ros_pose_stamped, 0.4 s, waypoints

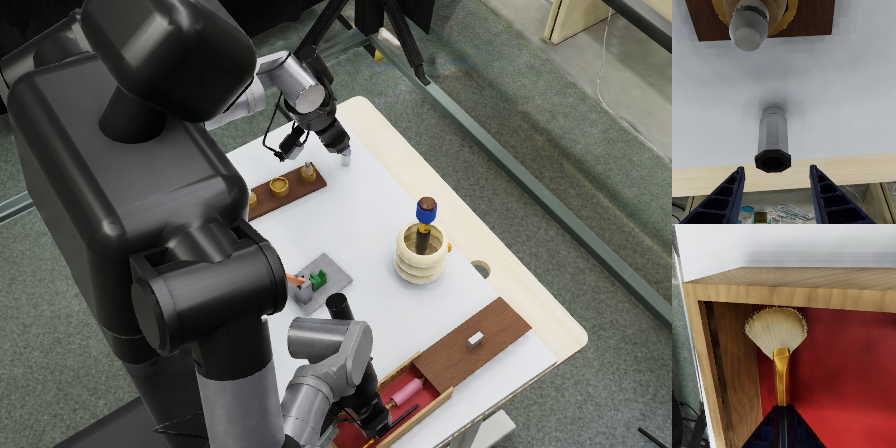R 184 -297 22, 4 -34 -94, -6 94 -34, 6. L 498 259 59, 34 -3 -94, 10 99 0, 42. Camera -134 -641 1369, 32 47 -83, 83 -56 0
right_pose: {position: {x: 0.1843, y: -0.2975, z: 0.0218}, orientation: {x: -0.031, y: 0.985, z: -0.171, w: 0.013}}
right_gripper: {position: 0.0065}
left_pose: {position: {x: 0.4979, y: 0.2594, z: 0.0591}, orientation: {x: 0.050, y: 0.983, z: -0.007, w: 0.175}}
left_gripper: {position: 0.0417}

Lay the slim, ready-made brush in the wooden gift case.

right_pose: {position: {x: 0.1843, y: -0.2975, z: 0.0218}, orientation: {x: -0.031, y: 0.985, z: -0.171, w: 0.014}}
right_gripper: {position: 0.0000}
left_pose: {position: {x: 0.5037, y: 0.2554, z: 0.0407}, orientation: {x: 0.048, y: 0.984, z: -0.011, w: 0.173}}
left_gripper: {position: 0.0426}
